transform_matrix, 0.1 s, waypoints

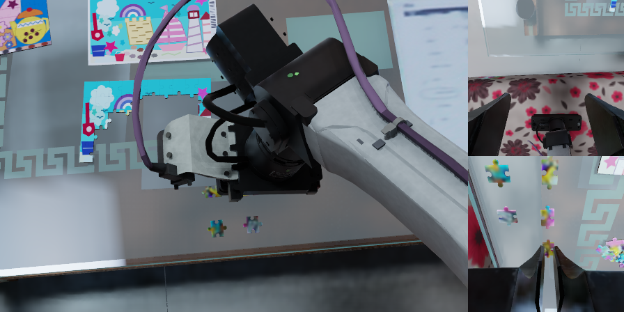R 354 -72 19, -1 25 -97, 100 2 -1, 10. L 277 340 294, 50 -1 -87, -1 -100 1, 87. Camera 155 -28 704, 32 1 -95, -7 -100 -3
right matrix: -0.014 1.000 -0.013 0.354 0.968 0.016 0.252 -0.072 0.252 -0.009 -0.968 0.019; gripper: 0.010
left matrix: 0.868 -0.006 0.497 0.277 -0.001 -1.000 -0.010 0.340 0.497 0.008 -0.868 0.294; gripper: 0.087

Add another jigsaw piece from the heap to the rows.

right matrix: -0.013 1.000 -0.005 0.354 0.966 0.014 0.258 -0.072 0.258 -0.002 -0.966 0.019; gripper: 0.021
left matrix: 0.868 -0.006 0.497 0.276 -0.001 -1.000 -0.010 0.340 0.497 0.008 -0.868 0.294
